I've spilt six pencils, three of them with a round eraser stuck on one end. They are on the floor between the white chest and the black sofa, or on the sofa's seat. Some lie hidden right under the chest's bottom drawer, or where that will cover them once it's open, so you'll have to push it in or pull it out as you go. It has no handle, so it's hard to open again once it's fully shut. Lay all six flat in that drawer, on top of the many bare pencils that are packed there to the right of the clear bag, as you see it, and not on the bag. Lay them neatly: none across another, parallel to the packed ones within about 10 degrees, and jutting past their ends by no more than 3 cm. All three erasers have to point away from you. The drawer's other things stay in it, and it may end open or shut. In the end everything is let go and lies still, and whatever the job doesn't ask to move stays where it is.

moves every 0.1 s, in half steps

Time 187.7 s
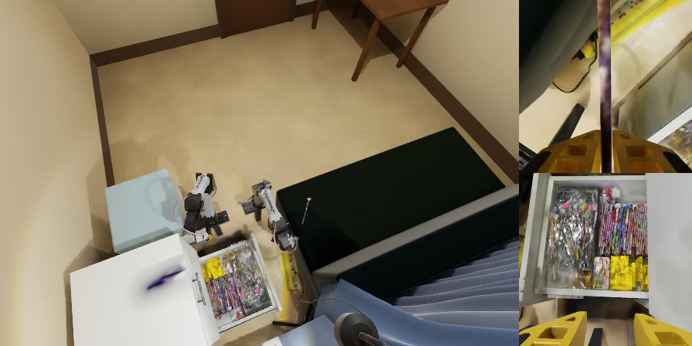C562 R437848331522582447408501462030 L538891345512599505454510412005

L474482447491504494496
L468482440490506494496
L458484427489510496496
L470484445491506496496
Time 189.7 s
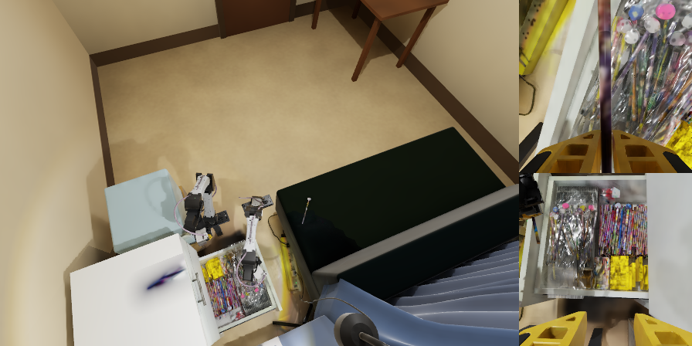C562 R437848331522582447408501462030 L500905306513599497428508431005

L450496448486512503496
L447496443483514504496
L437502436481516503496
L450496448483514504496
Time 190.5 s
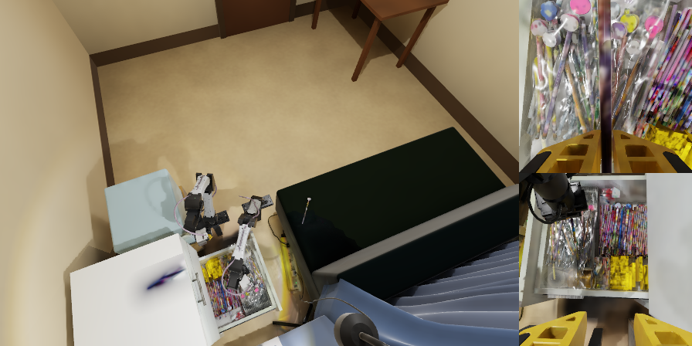C562 R437848331522582447408501462030 L480915293510599489419502442005

L447506455485518505496
L447508449483518506496
L441514442480522507496
L450506457485518505496
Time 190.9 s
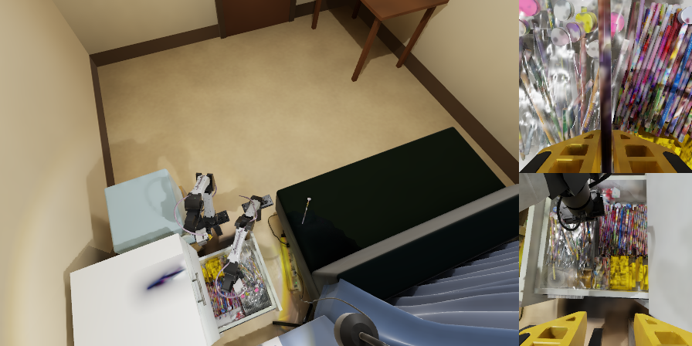C562 R437848331522582447408501462030 L473920288508598484415498447005

L455516461485520505496
L458522453482520508496
L456536453482524508496
L468534477492520503496
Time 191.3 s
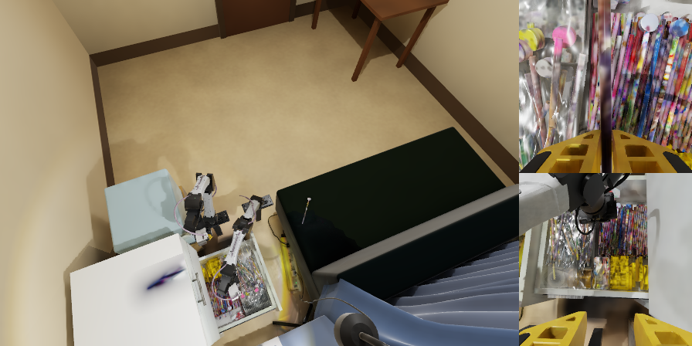C562 R437848331522582447408501462030 L465927281503597474411491455005

L475552488497520503496
L477560482494520504496
L480564479493520506496
L485554490497518503496
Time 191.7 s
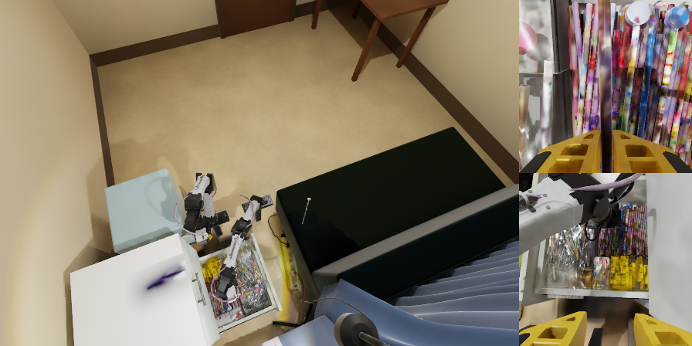C562 R437848331522582447408501462030 L462939279499596472408488462005

L488546493497514503496
L490534492495512502496
L491528490495510502496
L492526493497510501496
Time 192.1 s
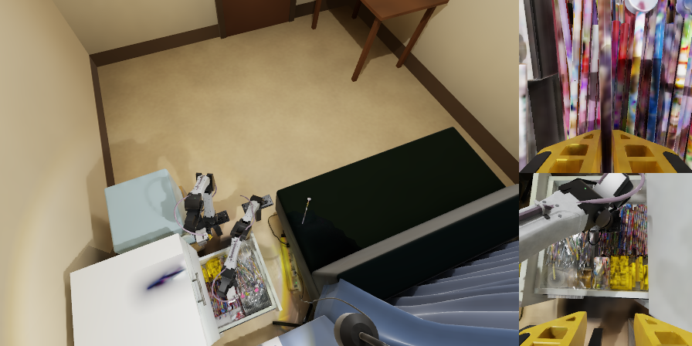C562 R437848331522582447408501462030 L461946278497596471407487465005

L492522493497508501496
L492516493497508501496
L492510493497508503496
L493508491497508503496
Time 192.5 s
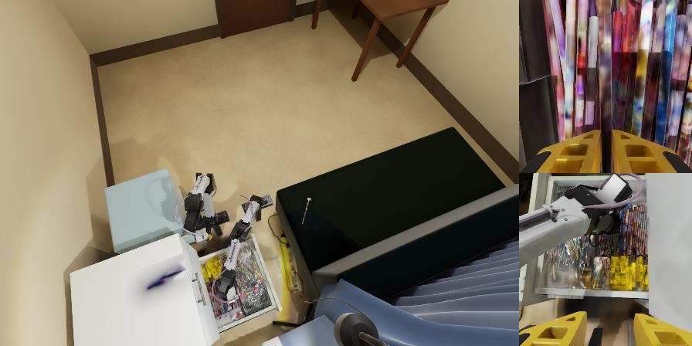C562 R437848331522582447408501462030 L460951278497596471407486466005

L495508491497508503496
L495510491495508502496
L495504491496506500496
L496500494497506501496
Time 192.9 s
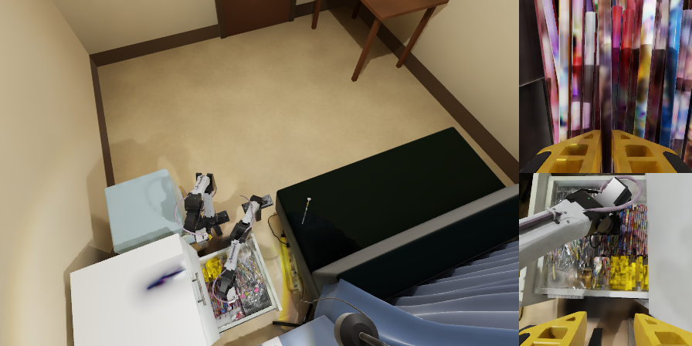C562 R437848331522582447408501462030 L460953278496595470407486467005

L497494492497506501496
L497490490497506501496
L497490490496506500496
L496490490496506500496
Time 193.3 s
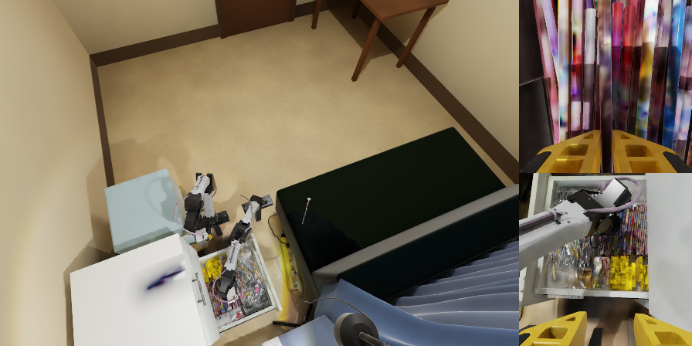C562 R437848331522582447408501462030 L460954278496596471407486467005

L497490490497504501496
L497490492
L497490490
L497490490
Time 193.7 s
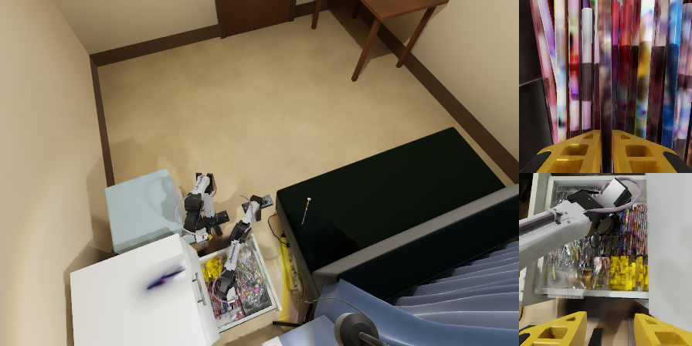C562 R437848331522582447408501462030 L460953278495596471406486469005

L497490490
L500492494
L501496498
hold
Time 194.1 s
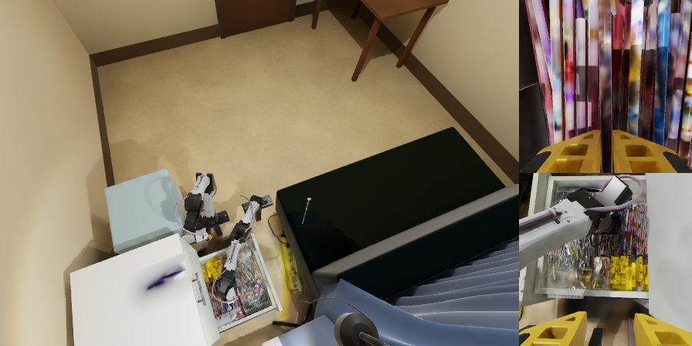C562 R437848331522582447408501462030 L459952277495595470406485470005

hold
L502500501500500500514
L502500501500500500511
L500500500500500500507
hold
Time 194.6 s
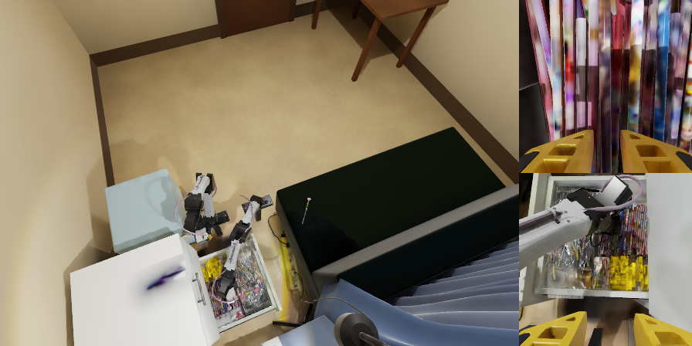C562 R437848331522582447408501462030 L459952277495595470406485470016

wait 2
L498482495495500502500
L496462488492500503500
L494436483488500504500
L491410475483500506500
L488374465476500507500
L488344461470500510500
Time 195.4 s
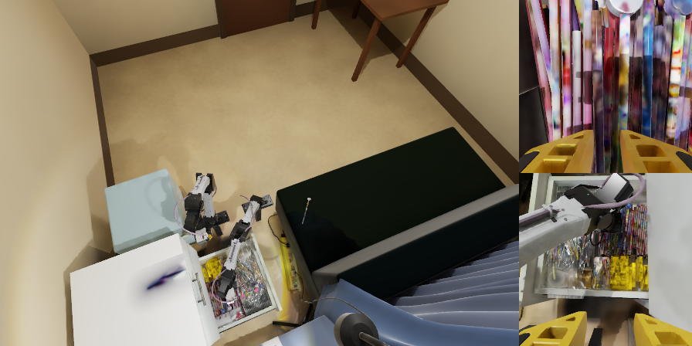C562 R437848331522582447408501462030 L459949276494594467406484470016

L515330474476492506500
L544332492484482502500
L574356510491468496500
L600376514492454493500
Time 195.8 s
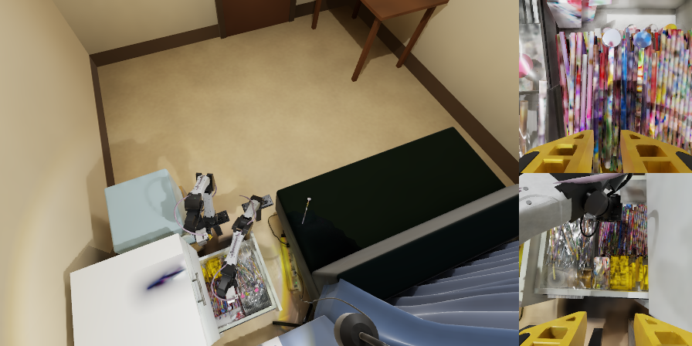C562 R437848331522582447408501462030 L463927275495592462408481465016

L610400522496446490500
L604422531498446488500
L582442526497454490500
L579444529498454493500
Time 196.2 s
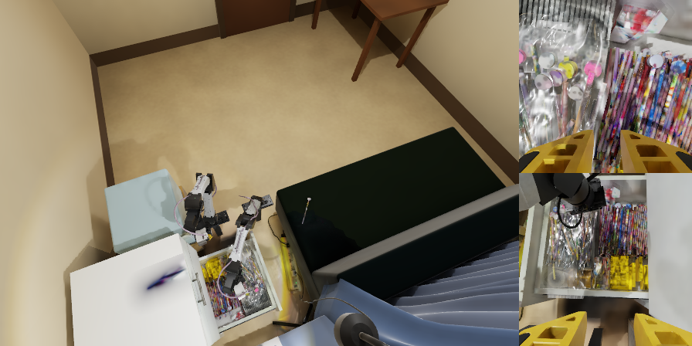C562 R437848331522582447408501462030 L476919279509593465417487446016

L586440534499452491500
L577440528497458492500
L582434526494456493505
L584432531496454494505
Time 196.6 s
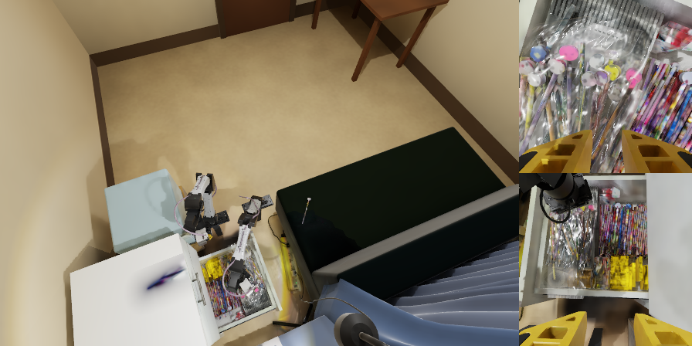C562 R437848331522582447408501462030 L486915284518595473428494431019

L574438530496458494500
L576434526492456493500
L580430527492454493500
L569428521490458494500
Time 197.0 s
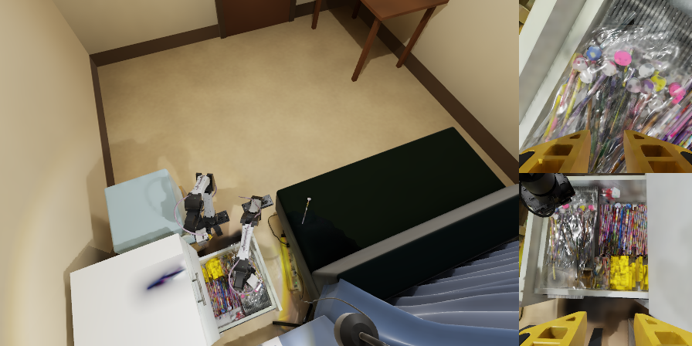C562 R437848331522582447408501462030 L496913291526595484443501418020

L574422521487456495506
L578422527488454493506
L570428525488460493500
L573428527488458493500
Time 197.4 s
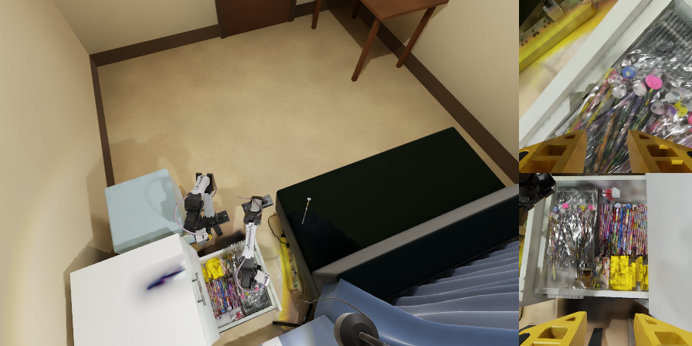C562 R437848331522582447408501462030 L506909296530595491459504409026

L577430535490454494500
L568434529488460493500
L572434531488458493506
L574432540490456494506
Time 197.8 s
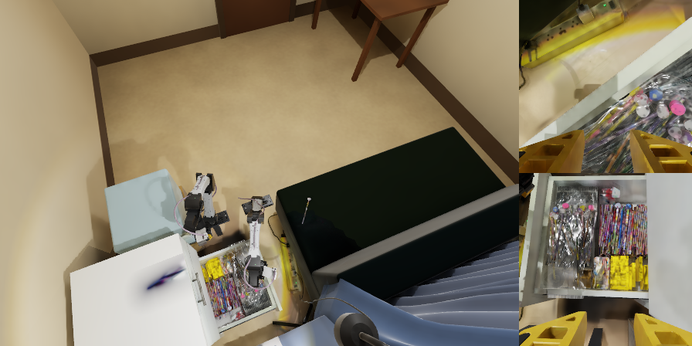C562 R437848331522582447408501462030 L516905302532595500477508403030

L569436538490460494500
L573436540488458493500
L572438546488458493500
L566442545488460493500
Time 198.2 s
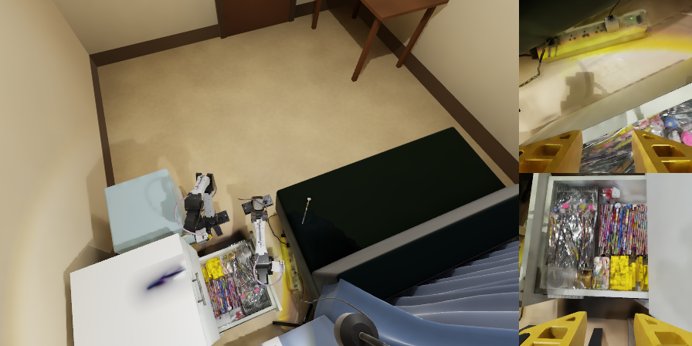C562 R437848331522582447408501462030 L526901308532595507496509400031

L567444553490458492505
L567452565496458494505
L563462564498460495500
L565464569496460494500
